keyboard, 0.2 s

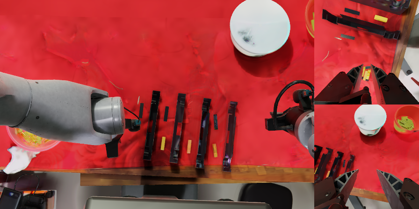R 303 923 151, -4 94 34, 99 0 11, 43. L -118 1035 118, 1 100 0, 11 0 -99, 18. Camera 1086, 0 98 19, 100 0 0

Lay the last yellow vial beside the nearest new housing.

L> a15 f4 w3 e8 x1
